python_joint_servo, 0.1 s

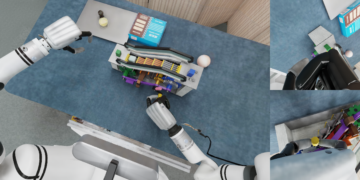R joints 33 -102 -14 -79 -108 83 -87, 293 -61 118, 78 13 -61, 8 95 31, 13, tips 3 101 116, -8 117 144, -14 81 85, -30 80 74, -46 82 66. L joints -22 -56 -7 -98 100 67 6, 369 271 221, 15 -49 -86, 78 -47 40, 29, tips 8 96 123, 27 122 145, 22 86 74, 40 82 70, 57 84 62. Camera 138 -5 751, 24 8 -97, 33 -94 1
right.servo_j([0.580, -1.779, -0.246, -1.383, -1.878, 1.441, -1.515])
right.gripper.move(0.013)
right.move_thumb(0.003, 0.101, 0.116)
right.move_index(-0.008, 0.117, 0.144)
right.move_middle(-0.014, 0.081, 0.085)
right.move_ring(-0.030, 0.080, 0.074)
right.move_little(-0.046, 0.082, 0.066)
left.servo_j([-0.376, -0.974, -0.120, -1.715, 1.746, 1.170, 0.105])
left.gripper.move(0.029)
left.move_thumb(0.008, 0.096, 0.123)
left.move_index(0.027, 0.122, 0.145)
left.move_middle(0.022, 0.086, 0.074)
left.move_ring(0.040, 0.082, 0.070)
left.move_little(0.057, 0.084, 0.062)

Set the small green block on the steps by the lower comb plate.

right.gripper.move(0.000)
right.move_thumb(0.003, 0.101, 0.117)
right.move_index(-0.008, 0.116, 0.143)
right.move_little(-0.046, 0.082, 0.067)
left.servo_j([-0.274, -1.015, -0.129, -1.743, 1.664, 1.230, 0.148])
left.gripper.move(0.036)
